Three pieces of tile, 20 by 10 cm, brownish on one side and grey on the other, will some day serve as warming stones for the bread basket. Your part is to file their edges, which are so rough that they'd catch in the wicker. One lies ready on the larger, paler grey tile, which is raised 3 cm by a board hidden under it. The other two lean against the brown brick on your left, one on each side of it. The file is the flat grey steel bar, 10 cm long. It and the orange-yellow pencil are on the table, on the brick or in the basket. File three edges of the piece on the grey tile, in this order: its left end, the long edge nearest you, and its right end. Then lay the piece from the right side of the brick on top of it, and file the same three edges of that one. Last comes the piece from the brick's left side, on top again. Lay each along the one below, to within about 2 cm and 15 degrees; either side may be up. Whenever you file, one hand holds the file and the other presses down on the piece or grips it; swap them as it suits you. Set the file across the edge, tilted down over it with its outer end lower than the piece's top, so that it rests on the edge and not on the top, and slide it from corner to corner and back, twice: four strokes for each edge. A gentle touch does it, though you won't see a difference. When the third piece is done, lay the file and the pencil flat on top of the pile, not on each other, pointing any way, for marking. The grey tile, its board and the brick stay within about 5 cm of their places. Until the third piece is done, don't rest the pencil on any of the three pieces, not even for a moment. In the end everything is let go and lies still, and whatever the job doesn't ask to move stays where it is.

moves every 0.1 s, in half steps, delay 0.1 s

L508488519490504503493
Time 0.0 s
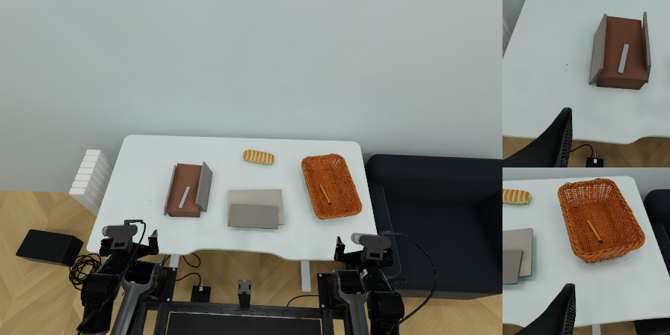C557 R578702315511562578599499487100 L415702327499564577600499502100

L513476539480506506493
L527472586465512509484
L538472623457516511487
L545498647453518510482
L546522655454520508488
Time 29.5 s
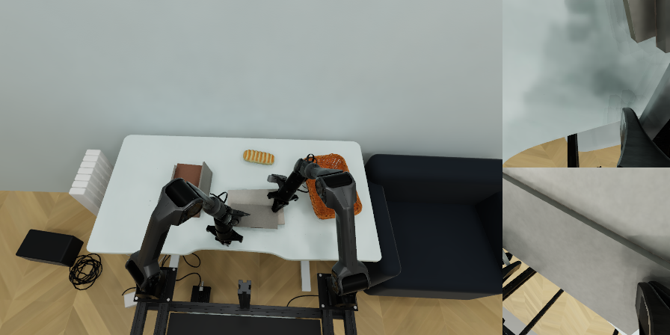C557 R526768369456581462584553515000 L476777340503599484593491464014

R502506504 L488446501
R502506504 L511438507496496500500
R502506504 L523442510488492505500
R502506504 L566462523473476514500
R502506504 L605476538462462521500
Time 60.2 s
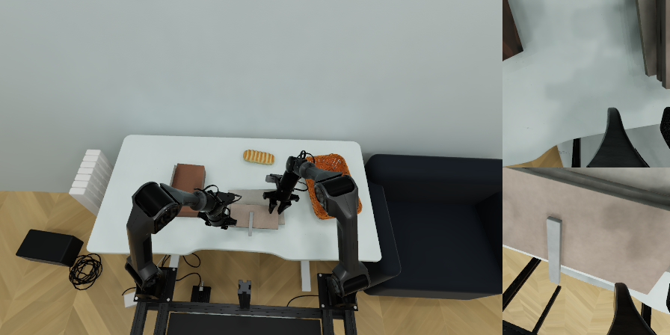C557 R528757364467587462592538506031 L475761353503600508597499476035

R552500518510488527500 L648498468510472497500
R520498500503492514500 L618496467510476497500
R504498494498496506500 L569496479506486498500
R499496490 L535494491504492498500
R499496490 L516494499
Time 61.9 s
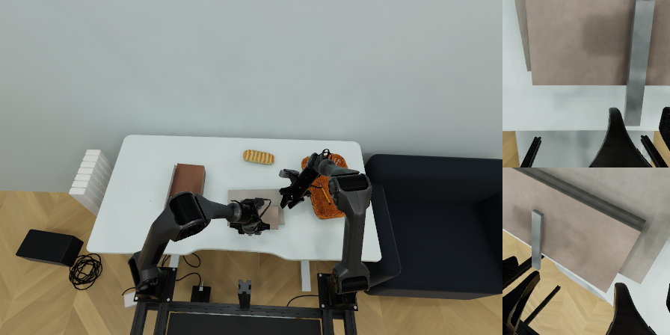C557 R537757368456583464585551515031 L500763348501599514600500491032

L504552494
L504532496
L502516498
L502506498500500498494
L502506498498500498494
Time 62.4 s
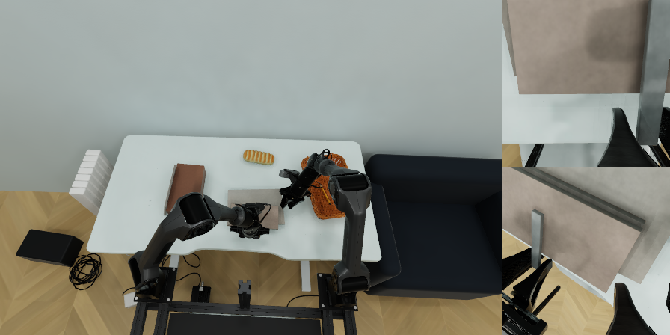C557 R537757368456583464585551515031 L500770347500599515599502490027

L500506498498500498489
L500506496500500498489
L500504498500500498490
L498504498498500500493
L498504496498500500495
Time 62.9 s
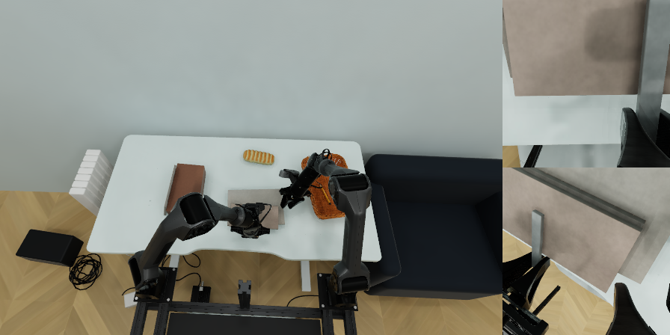C557 R537757368456583464585551515031 L500770347501599515599501490014

L498502498500500500495
L496474500500500498504
L492444505
R476504504500498500494 L471448510498526498500
R452508508500498500494 L453458520498550496500
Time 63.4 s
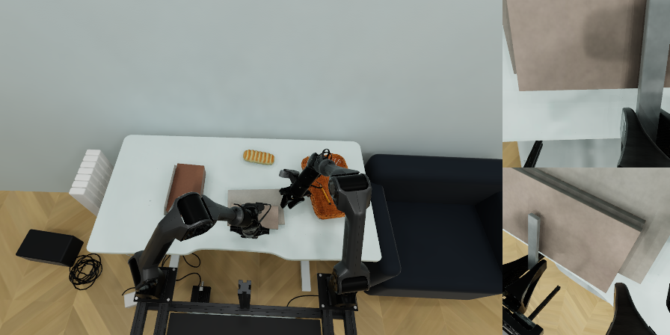C557 R537757368456583464585551515030 L500768346503599514599499487014

R438520509500498500489 L428480524502574496500
R432530507502500500489 L417494522505586492500
R454538508502502500489 L415494523513594489500
R479542510504504500491 L415494523519596490500
R493538509504502498493 L413490519526594494500
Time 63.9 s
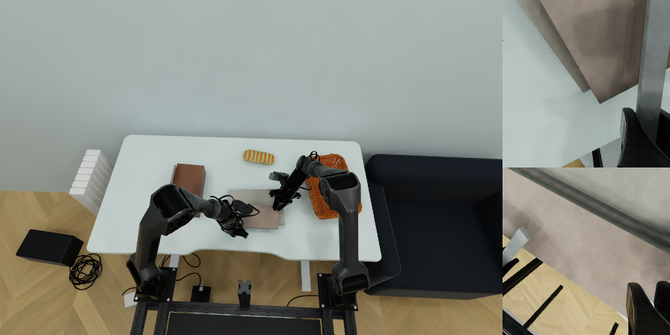C557 R528762368456582462584552515011 L482766349511599509578497438014

R499532510504502498495 L411488517530592496500
R499520508 L425492514528576498500
R499510510 L443498512526562500500
R497510510 L473508512518536501500
R497510508 L493516513512520499500
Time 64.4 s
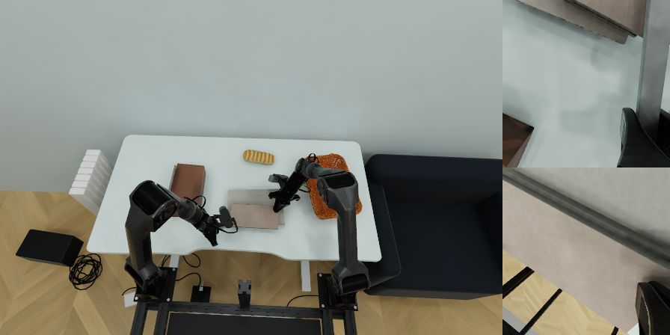C557 R528766368456582462584552514000 L465767349519597514534507406014

R497510510 L503512512508510499500
R497510510 L501506508
R499510508 L500500504
R498508506
R498508506
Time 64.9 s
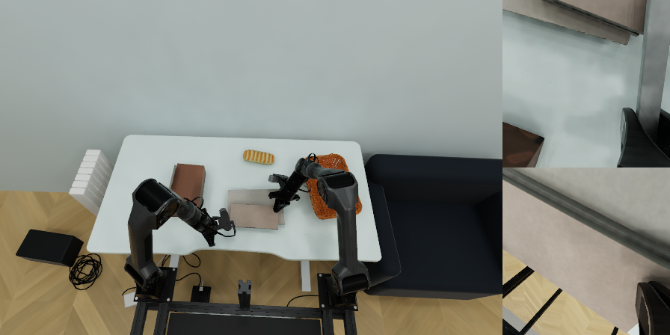C557 R527766368456581462584552514000 L465769351521596516527511404014

R500508506
R500508506
R500508506
R500508506
R500508506
R500508506
R500508506
R500508506
R500508506 L500510502
R500508506 L498520504
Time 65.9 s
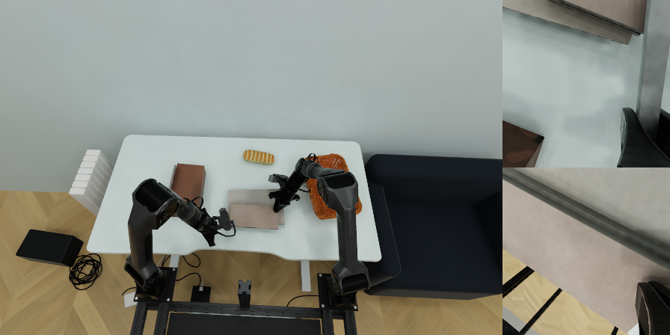C557 R527766368456581462584552515000 L465769351520596517528510405014

R500508506 L500528506
R500508506 L502528506
R500508506 L505518516
R500508506 L506510526500500500500
R500508506 L508504548
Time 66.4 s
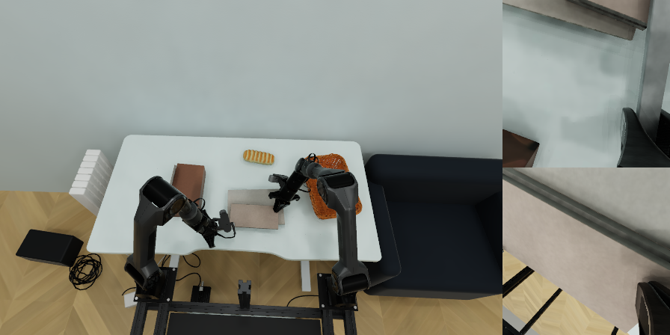C557 R527766368456581462584552515000 L464773351520597516526510404014

R500508506 L507502570500496502500
R500508506 L509498588502496504500
R500508506 L507498588
R500508506 L502500580498500506500
R500508506 L502500574496502506500
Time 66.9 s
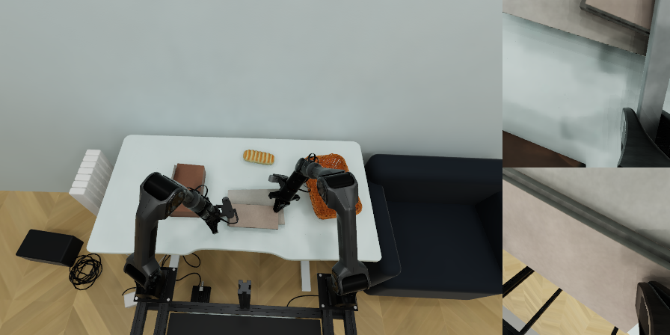C557 R527766368456581462584552515000 L466773366518597518528512405014

R500508506 L502500554496502506500
R500508506 L503500538496500504500
R500508506 L501498508
R500508506 L501498486498502504500
R500508506 L497498460
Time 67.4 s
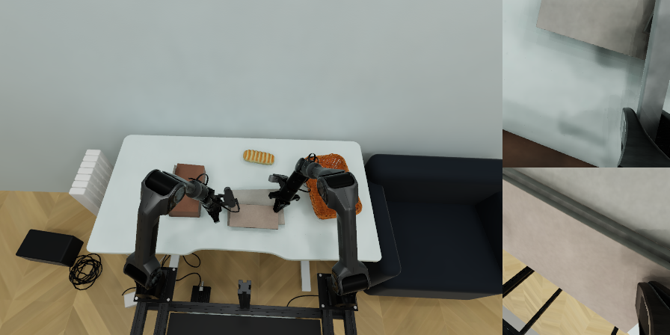C557 R527766368456581462584552515000 L467773374516597516528511405014

R500508506 L497500436
R500508506 L496502416496502502500
R500508506 L497502406494502500500
R500508506 L497500408492500501500
R500508506 L497500412490500501500
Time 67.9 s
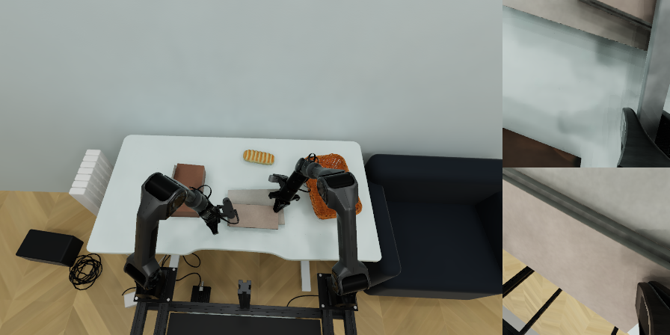C557 R527766368456581462584552515000 L465774361514598514529509405014

R500508506 L499498434492500503500
R500508506 L498498454496500504500
R500508506 L499498488
R500508506 L499500512502500506500
R500506506 L499498542507502508500
